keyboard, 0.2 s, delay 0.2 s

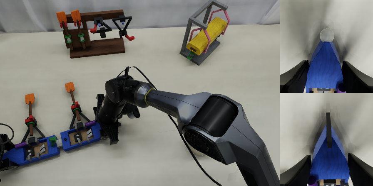R -110 686 282, -32 94 -12, 34 -1 -94, 54. L -369 685 188, 24 97 7, -33 1 94, 52. Camera 713, 1 85 52, 100 -2 0

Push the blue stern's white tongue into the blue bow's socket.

R> a6 s2 x11 L> d6 w3 x10
